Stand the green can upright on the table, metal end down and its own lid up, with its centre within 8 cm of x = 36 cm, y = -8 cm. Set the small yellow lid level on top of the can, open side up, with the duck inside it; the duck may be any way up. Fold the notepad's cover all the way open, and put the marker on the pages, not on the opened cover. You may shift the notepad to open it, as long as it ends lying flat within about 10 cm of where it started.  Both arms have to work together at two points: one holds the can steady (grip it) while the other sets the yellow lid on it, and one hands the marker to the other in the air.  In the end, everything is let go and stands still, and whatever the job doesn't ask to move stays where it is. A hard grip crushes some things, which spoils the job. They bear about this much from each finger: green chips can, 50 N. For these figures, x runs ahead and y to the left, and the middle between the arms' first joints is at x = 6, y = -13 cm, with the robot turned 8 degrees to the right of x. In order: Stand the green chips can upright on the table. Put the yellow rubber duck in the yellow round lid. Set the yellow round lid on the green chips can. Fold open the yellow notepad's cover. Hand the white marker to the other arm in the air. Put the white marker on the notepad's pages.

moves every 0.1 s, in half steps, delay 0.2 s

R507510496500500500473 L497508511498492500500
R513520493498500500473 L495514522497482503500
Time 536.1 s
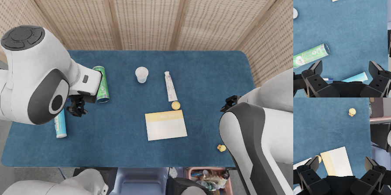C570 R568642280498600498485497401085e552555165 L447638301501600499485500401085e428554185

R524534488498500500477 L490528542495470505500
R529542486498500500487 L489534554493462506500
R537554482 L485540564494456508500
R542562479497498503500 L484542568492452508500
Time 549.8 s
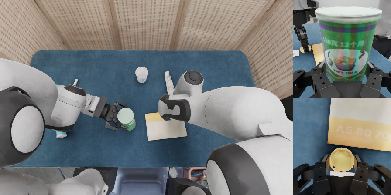C570 R541709320500600500403500475044e549559243 L481688292590533470469499405065e431557260

R473394482500484498490
R452394475500472498490
R434400467500462498490
R431406466500458498490
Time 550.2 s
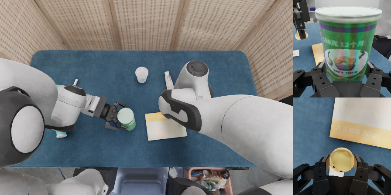C570 R535688318500600500407500463044e551552228 L481688292590533470469499405065e431557260

R431410466498458500490
R431410466498458500490
R429406467498458500490
R427408465500456500490
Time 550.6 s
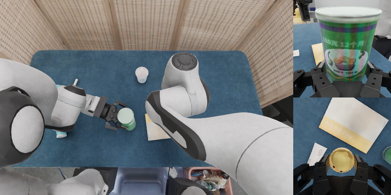C570 R520669311500600500424500434044e553548213 L481688292590533470469499405065e431557260

R418426461500454500490
R411440459500454498490
R404474457498456499490
R400492456498458500490
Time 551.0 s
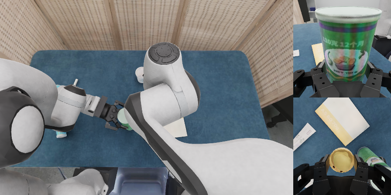C570 R501653303501600501452501412044e553547204 L481688292590533470469499405065e431557260

R414512462500464500490
R427516471500470500490
R454510483500480500490
R470506489500488500490
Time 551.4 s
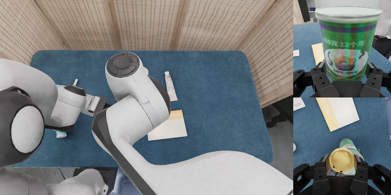C570 R482654294500600500479500402044e550547205 L481688292590533470469499405065e431557260

R489500497
R498498499
R502496501
R502496501
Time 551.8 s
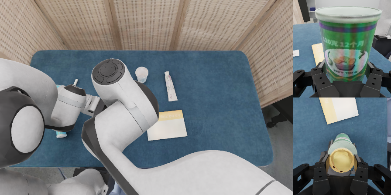C570 R478655293500600500485500401044e549547207 L481688292590533470469499405065e431557260

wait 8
R500506498
R498512499
R498512499
R496514501
R496514501
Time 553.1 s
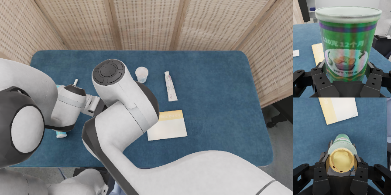C570 R478656292501600500485500401044e549547207 L481688292590533470469499405065e431557260

R496514501
R496514501
R496514499
R496512499
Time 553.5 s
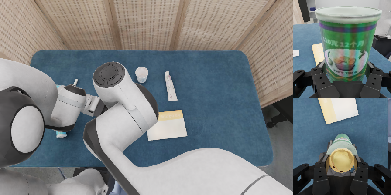C570 R478658292500600500485500401044e548547208 L481688292590533470469499405065e431557260

R496510501
R499508502
R499510502
R499510502
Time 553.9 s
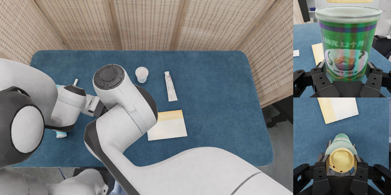C570 R477660292501600500485500401044e548547209 L481688292590533470469499405065e431557260

R499510502
R498510500
R498512500
R500500500
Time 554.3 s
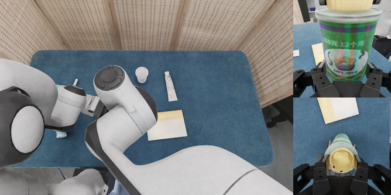C570 R477661292500600500485500401044e547547209 L481688292590533470469499405065e431557260

hold
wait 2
R500500500500500500522
R500500500500500500522
R500500500500500500522
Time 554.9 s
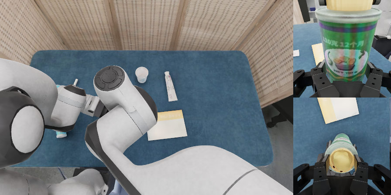C570 R477661292500600500485500401044e547547209 L481688292590533470469499405065e431557260

R500500500500500500514
R500486500500500500505
R500470500
R500446500 L500500500500500500520
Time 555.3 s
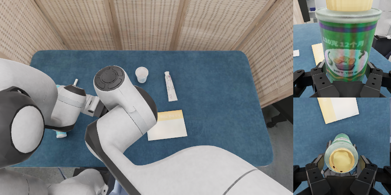C570 R477661292501600500485500401066e548547208 L481688292590533470469499405065e431557260

R500436498 L500500500500500500520
R517432510500498506500 L500500500500500500520
R536436520499496513500 L498502500500500500513
R569472536499494521500 L481496507
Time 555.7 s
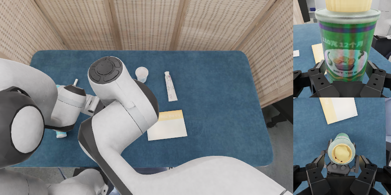C570 R478648292499600501485501401066e551547204 L482688292590533470469499405081e431557260

R581506541499490527500 L464488511
R586530546499490529500 L433474521
R582522545499492529500 L416466526
R577518544501490529500 L403460541499498502500
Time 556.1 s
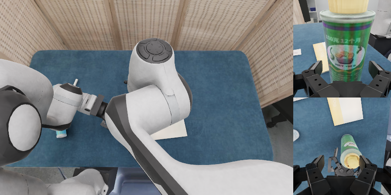C570 R495646301482598500491498400066e557546200 L474685295590533470469499405085e429557259

R577524544501490529500 L402460552498496507500
R575544543501492529500 L455474574494486524460
R567554543500490531500 L506488587491476537460
R555568537501490529500 L554500587494472543460
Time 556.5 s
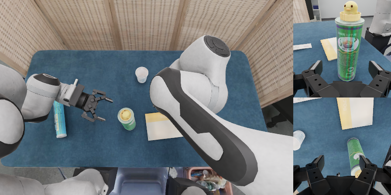C570 R512651310462593498497497400066e559547205 L455678307589539475475495403082e426555255

R550574535501492527500 L554506583494472541460
R536584526500492525500 L547508569492470539460
R528592522500492525500 L555504560492470539460
R520596520502494522464 L566502541494472541460
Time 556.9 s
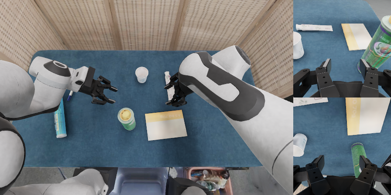C570 R523667315445583495504497400066e556549220 L465678324576564489499485401044e432551247

R515596517501494520464 L571504525494472541466
R512590513501494518468 L572504508492472541475
R512586515502494516478 L575502501492470541485
R512570513502496514488 L576500489492472541494
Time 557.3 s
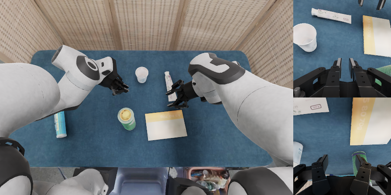C570 R527687317433574492509498400042e552557239 L480678331555584499525483405006e438550242

R504534509500498506500 L544502487496484526500
R504526507501498506500 L540502486496486524500
R500514506 L525502492496486517500
R505526503 L553502480496482524499
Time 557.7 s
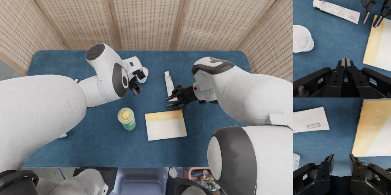C570 R529697319428569491512500401030e551564251 L492678329535594502542486411001e442549239

R503514505 L539504484496484516499
R500512506501498504500 L546508478495482522499
R501510504 L535504485498482515499
R505510503 L551510466495476520499
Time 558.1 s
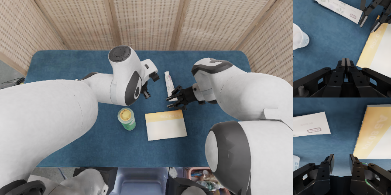C570 R529700319427568491512500401030e551566253 L501678324522598502555490417001e445550239

L533510475497480511499
L548514463494478518499
L554522445492462517499
L566530421493454520499
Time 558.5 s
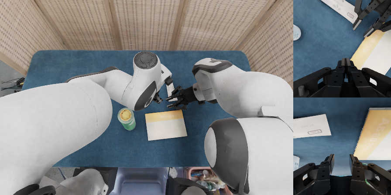C570 R529701320427567491513500401030e551567254 L510680318510599501569494428001e448551240

L558536413495452512499
L540540415496452507499
L535542412496452501499
L540544407498452500499
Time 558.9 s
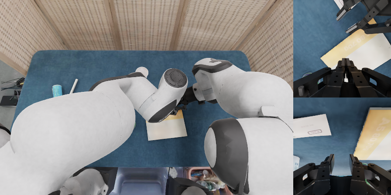C570 R529701320427567491513500401030e551567254 L521687300500600497590499457001e453552241

L540544405498452500499
L539542409498452500499
L532538424498458500499
L528532433498466500499
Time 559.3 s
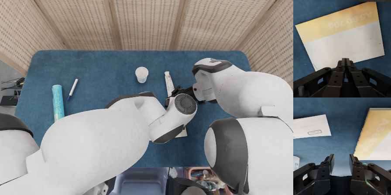C570 R529701320427567491513500401030e551567254 L530696280500600495600500493001e458553241

L520522456498476499499
L513516470500484498499
L505508488500492500499
L503502495
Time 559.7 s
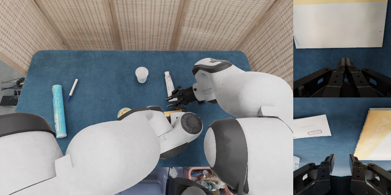C570 R529701320427567491513500401030e551567254 L534701269501600494599500512001e462555241

hold
hold
hold
hold
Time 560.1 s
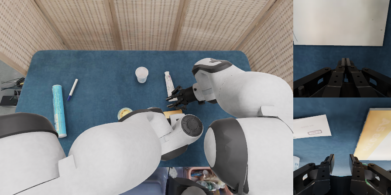C570 R529701320427567491513500401030e551567254 L534701268501600494599500513001e463555241

R499514494 L500518508
R499528490 L502534514
R499536490 L504542515
R500530494 L504536509
R500516498 L503520503
R501510498 L502516501
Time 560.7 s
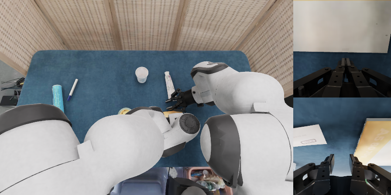C570 R529708318427568490513500401030e551569257 L534708270501600494599500513001e467558245

R499508496 L502514501
R499508496 L502512501
R500506492 L502506501
R501502487
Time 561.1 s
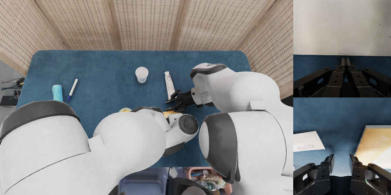C570 R529710317427567490513500401030e551571258 L534711271501600494599500513001e469560247

R502500485
R502500483
R501500489
R500500494
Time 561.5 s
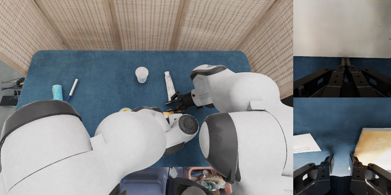C570 R530710315427567491513500401030e551570258 L534711271501600494599500513001e469560247

R499500494
R499500494
R499500494
R499500494
R499500494
R499500496
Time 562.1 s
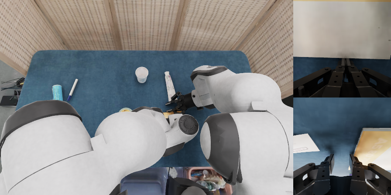C570 R530710315427567491512500401030e551570257 L534711270501600494599500513001e469560247

R499500496
R499500496
R500500485 L500500492
R502500475 L501500481
R504500466 L503500472
R504500468 L502498475
R505500470 L502498477
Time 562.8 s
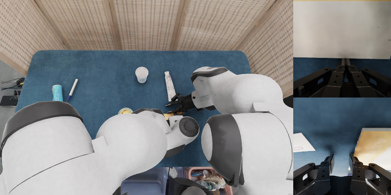C570 R530710311427567491513500401030e551569256 L535712267501600494599500513001e470560246

R505498470 L502498477
R505498470 L502498475
R505500470 L502498475
R503500472 L500498477
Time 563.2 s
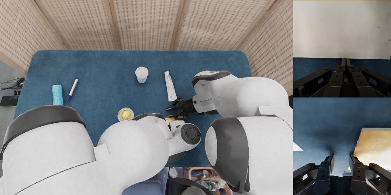C570 R531710306427567491513500401029e552567254 L536712262501600494599500513001e470559244

R503500470 L502498477
R500500500 L500500500
R500500500 L500500500
R501500506 L497500505
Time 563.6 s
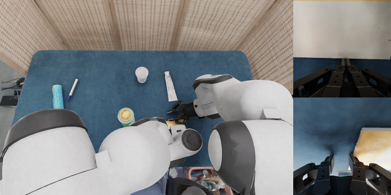C570 R531710302427567491513500401029e553566253 L536712258501600494599500513001e470559243

R501500496
hold
hold
hold
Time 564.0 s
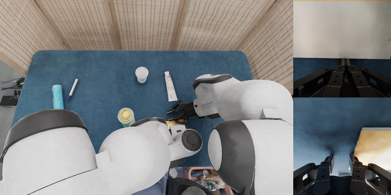C570 R531710303427567491513500401030e553566253 L536712258501600494599500513001e470559243

L499498502
L499496504498502500499
L499490504
L499484504
L500472506
L498466509
L497458511504500499499
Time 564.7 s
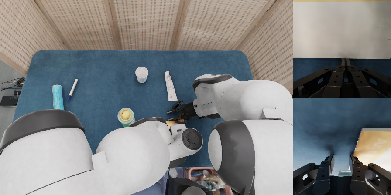C570 R531710303427567491513500401030e553566253 L536709259501600494599500512001e468558241

L497456513506500500499
L496456517511500501499
L497456519511500503499
L496458524513500503499
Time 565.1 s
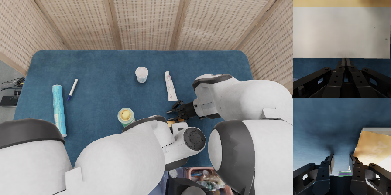C570 R531710303427567491513500401030e553566253 L536700260501600497599500512001e462554237

L494460526515500502499
L495466528517500502499
L493472531515500502499
L493478531513500503499
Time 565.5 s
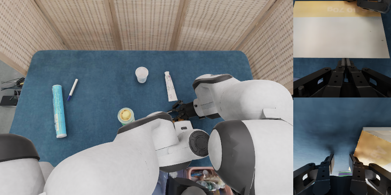C570 R531710303427568491513500401030e553566253 L536692265500600508599499512001e457551232

L493480531513500503499
L498486517511500503499
L497490513509500502499
L500494508
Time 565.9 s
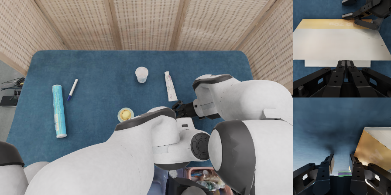C570 R531710302427567491513500401030e553566253 L535688270499599517599499512001e455550231

L499496504
hold
hold
hold
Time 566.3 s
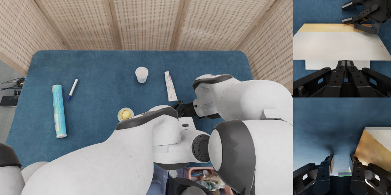C570 R531710303427567491513500401030e553565252 L535687272499598518599499512001e454550230

hold
R511490510 L498492515
R519478518 L497486528
R536456528 L494484541498500500499
R541438533 L496486540
R560428534 L495490547494500500499
R572426531 L495490553492500500499
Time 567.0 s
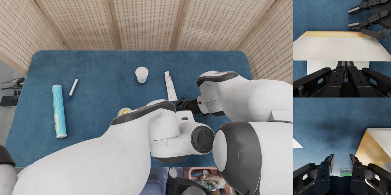C570 R538703307427568491513500401030e555564250 L533684279498598518599499512001e453550231

R575426528 L494494566487500499499
R571428527 L496496573487500499499
R556438525 L497504577487500499499
R547450521 L495510576489500499499
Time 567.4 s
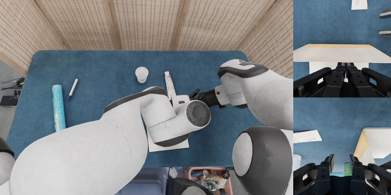C570 R554688313427568491512500401030e561560246 L531682293499599511599500512001e454551236

R531466515 L498512571494500500499
R521474511 L497510567
R506486507 L500506548
R499492502 L500506531
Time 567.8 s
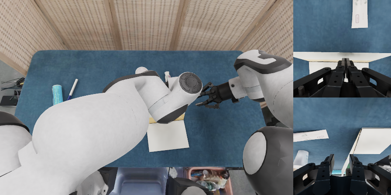C570 R562681316427568491513500401030e563560244 L530684309499600507599500513001e457554243

R496496501 L501502512
R497496503
R497494503 L503502497
R497494503 L503502497
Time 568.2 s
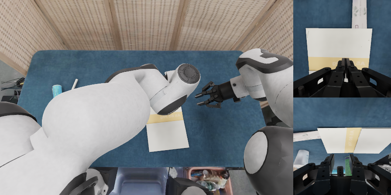C570 R563681316427568490513500401030e564560244 L529684314499600507599500512001e459555246

R497496503 L503502497
hold
hold
hold
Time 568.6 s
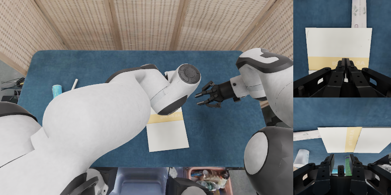C570 R562680317427567491513500401030e564559244 L530685313499600507599500512001e458555246

hold
L487494516500502500499
L475488533
L454478561502504500499
L445472574502506500499
L425470577504508499499
L412470576504508499499
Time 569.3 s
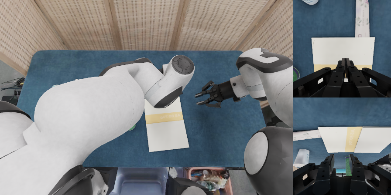C570 R562680317427567491513500401030e564559244 L522681325500600508600500510001e456555247

L395476558504508499499
L387484543504508499499
L380492523506508499531
L376496515506508499531
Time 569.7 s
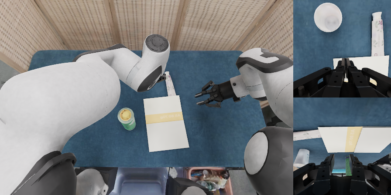C570 R562680317427567491513500401030e564559244 L500676338500599511600500504001e449553246

L373498506506508499528
L377498503506508499519
L378502498506508499510
L377504495504508499500
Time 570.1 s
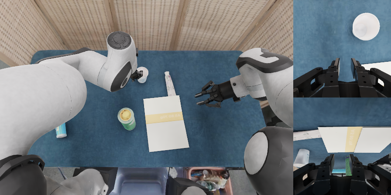C570 R562680317427567491513500401030e564560244 L473675341501599514600499499031e441550241

L374506493506508499500
L376508491506508499500
L378510484506508499500
L380512481506508499500
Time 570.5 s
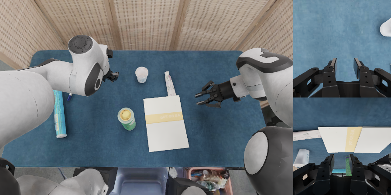C570 R562680317427567491513500401030e564560244 L446676340502598518600499493032e434548237

L379514480506508499500
L379518478506508499500
L381518477506508500500
L382520477506508500500
